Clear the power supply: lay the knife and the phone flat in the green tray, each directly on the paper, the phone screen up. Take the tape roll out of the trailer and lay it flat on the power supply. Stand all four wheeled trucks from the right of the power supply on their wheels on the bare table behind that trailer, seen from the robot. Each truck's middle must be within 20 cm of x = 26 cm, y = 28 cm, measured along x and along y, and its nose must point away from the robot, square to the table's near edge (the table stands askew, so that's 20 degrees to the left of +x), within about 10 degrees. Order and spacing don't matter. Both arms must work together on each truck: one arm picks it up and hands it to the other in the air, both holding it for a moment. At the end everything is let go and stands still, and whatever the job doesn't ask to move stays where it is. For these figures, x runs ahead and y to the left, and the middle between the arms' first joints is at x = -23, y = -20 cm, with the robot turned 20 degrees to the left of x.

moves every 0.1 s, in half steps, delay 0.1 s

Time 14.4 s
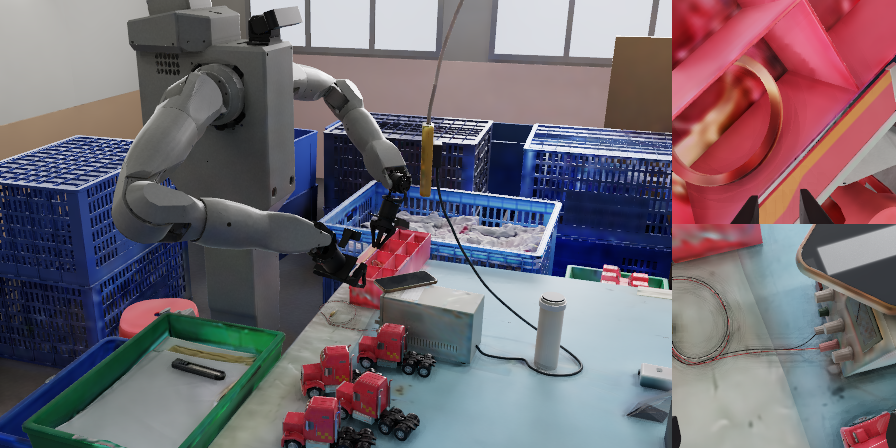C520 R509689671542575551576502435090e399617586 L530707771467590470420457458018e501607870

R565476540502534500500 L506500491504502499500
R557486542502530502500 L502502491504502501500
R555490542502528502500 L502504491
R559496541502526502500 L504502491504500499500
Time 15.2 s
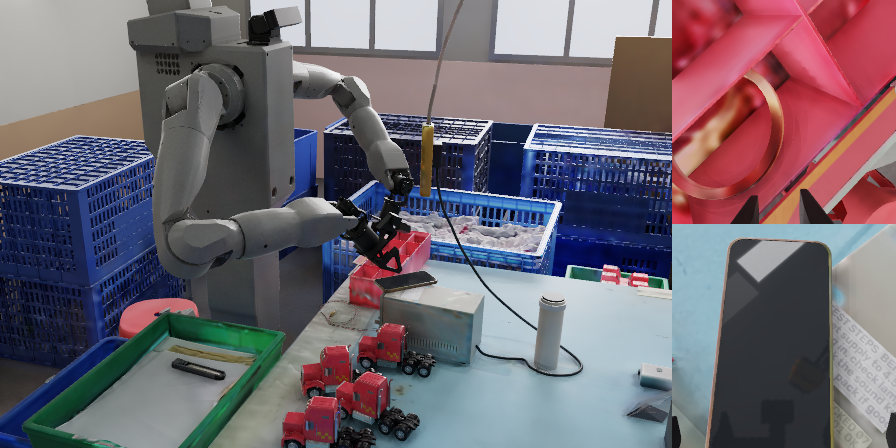C520 R536684683560575528542500409090e417641601 L530707768467591475419459457018e507604867

R523514504 L493506504
R521496492 L494504501
R509498496 L496502501
hold
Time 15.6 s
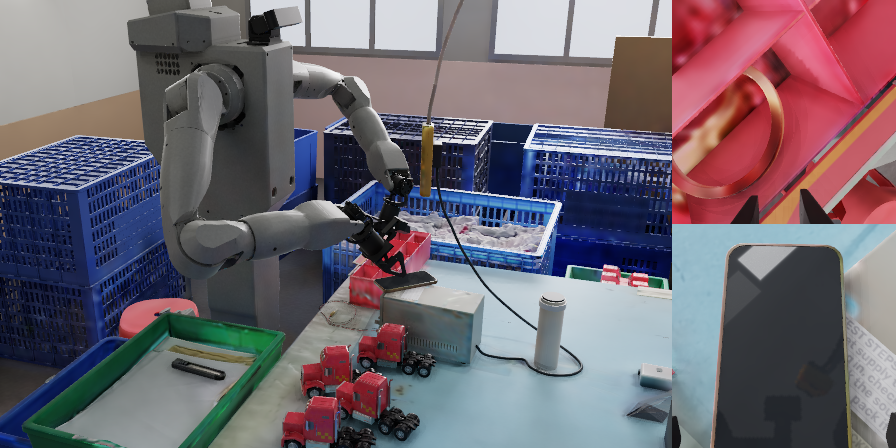C520 R539687684559576527540501408090e422642602 L530708769467591475420459457018e507604866

hold
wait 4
R507510505 L500502498502500502500
R516520507500502500500 L501504494504498501500
R527534515502504500500 L509506484506498497500
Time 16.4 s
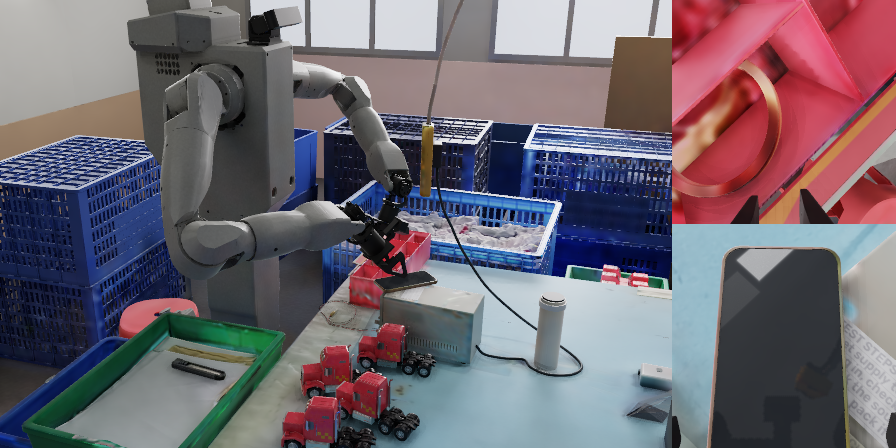C520 R540689684559576526540501408090e423643603 L528710769465591477421458455018e509603865

R536542519502504500500e540512517 L514506477507498496500
R530534517e538502509 L504524471512498498500
R524516508 L499540465514498497500
R522496500 L496540468507500496500
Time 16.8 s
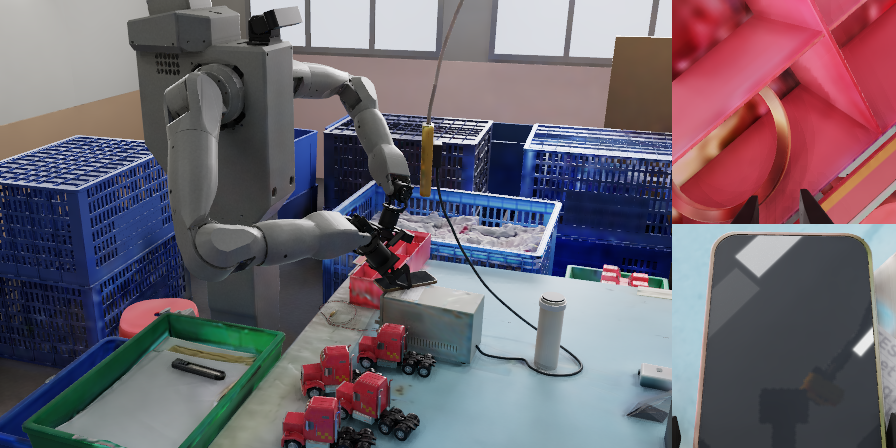C520 R544697688559577525538501408090e428645606 L530713765468593482421464451018e514603861

R511500502 L486540480
R507506503e517488493 L479540498
R507506505e519486492 L483538507e480538500
R512502500 L487526505e476536505
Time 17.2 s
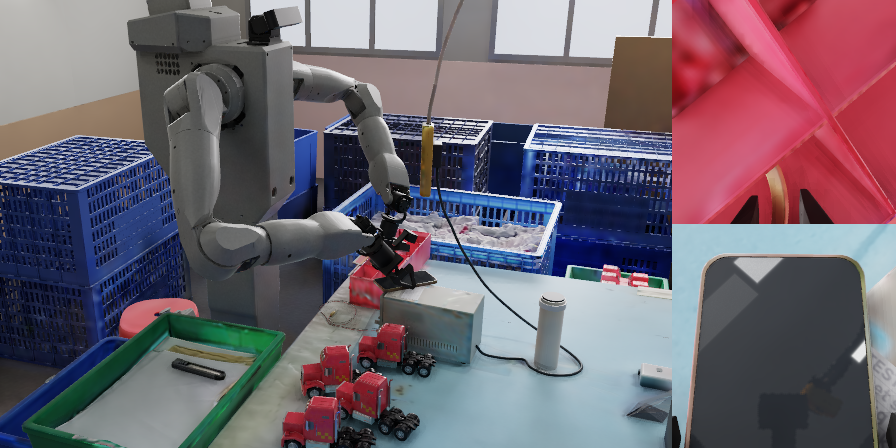C520 R546698688560576525538501408090e430644606 L529719760470594483420465451018e518608856

R514504497 L487522505e480532504
R506504501 L482524512
L486522513
R498502500500500500460e509488492 L494514509502500502489
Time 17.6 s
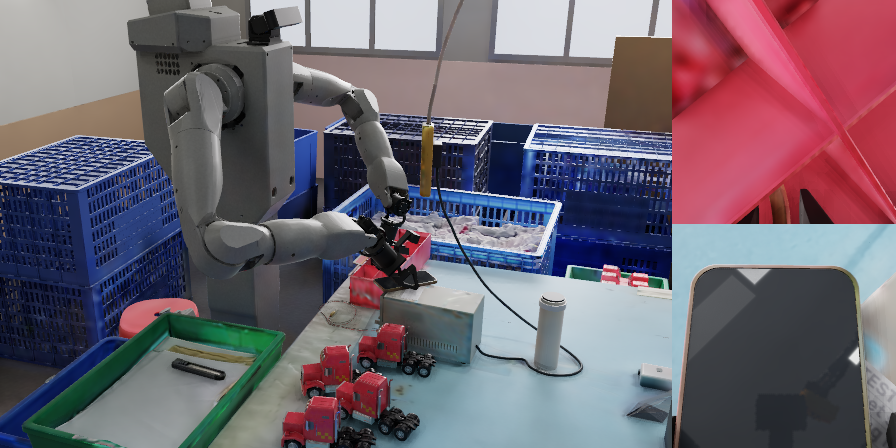C520 R548698688560576525538500407090e432643606 L529721760469594482421465450017e515612856

R498502500500500500460e509488492 L494512509502500502489
R500500500500500502460 L491510508502500502495
R500500500500500500460 L491506506
R498502498500500500460 L491506506
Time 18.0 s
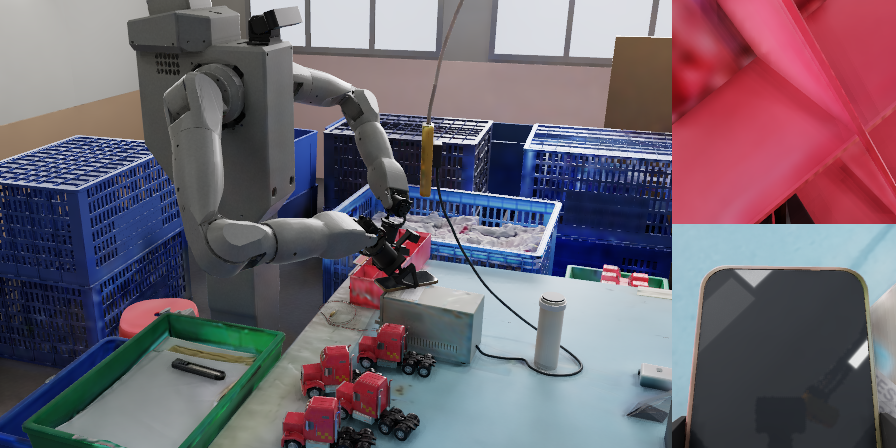C520 R548698689561576525538500408080e433642605 L529722760470594483421465450006e515613856

R498502498 L493506505
L493504505
L494502503
L498502502
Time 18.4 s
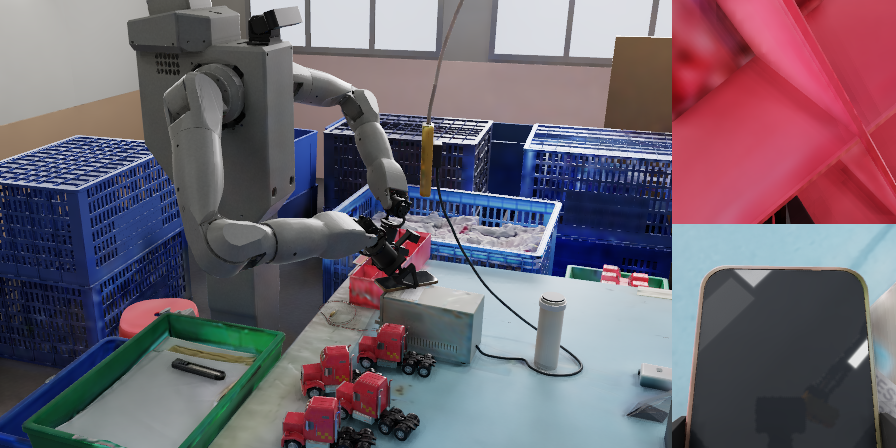C520 R548698689561575525538500407080e433642605 L529723761470594483421465450006e515613856

hold
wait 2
R500490500
R500480500 L500500502500500502500
R500456500 L498498502499500504500
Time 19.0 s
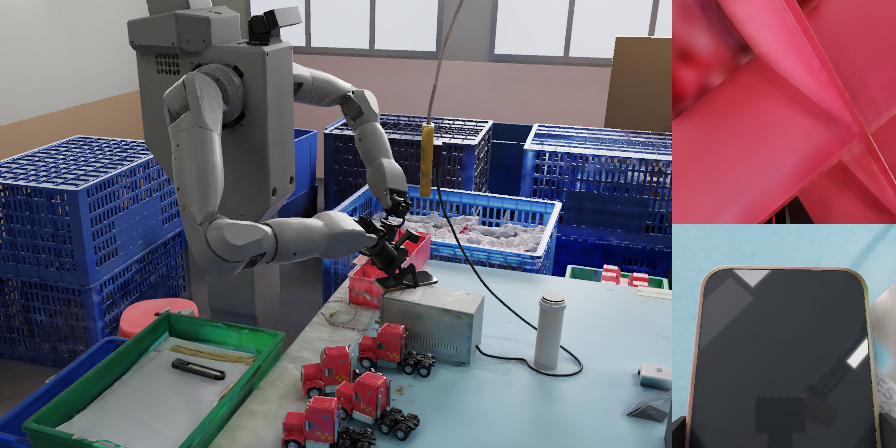C520 R548698689560576525538501407080e433642605 L528723761469594483421465450006e515613856

R502432502 L500496502499500504500
R490416490501498496490 L500494502497500507500
R471416475501494494490e478442449 L502492502498500509500
R442460454499492496490e451432438 L504490501496500511500
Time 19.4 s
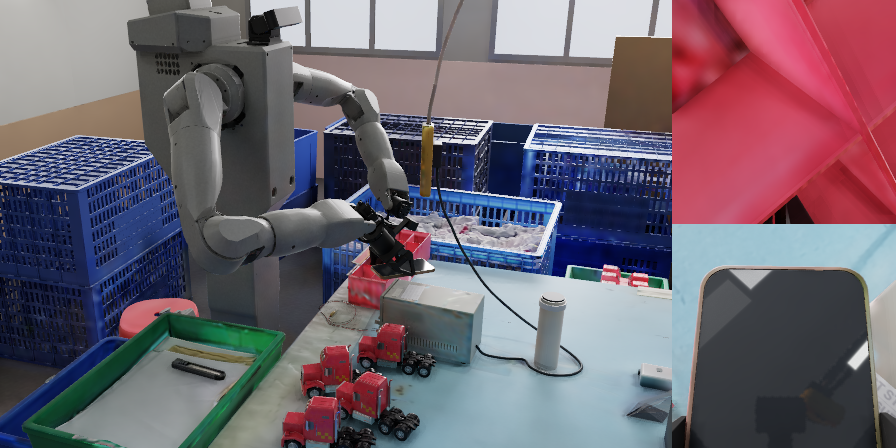C520 R544685688559576527540502408080e430637600 L527722761465592482422461451006e516612856

R433494440497490496490 L506490499496500511500
R429512439498490498490 L510472498492500512500
R424514446498490500490 L510456498488500511500
R423512450500490498490 L512432498483500507500
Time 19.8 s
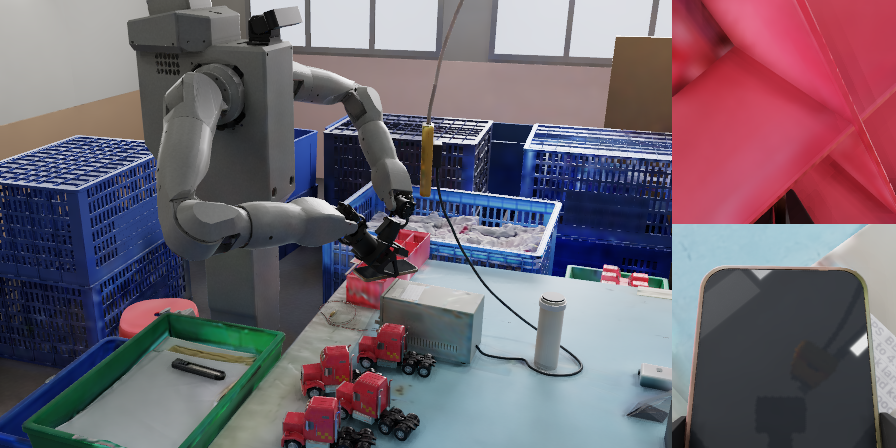C520 R529687677556577531547502412080e418624590 L525720762455587479427450453006e517608857

R426510447500490498490 L518418500480498502508
R424512444500490498490 L518398498479496498500
R422512444500490498490 L520386498480496492500e448462557
R418512445500488498490 L526380479475502487500e454470548
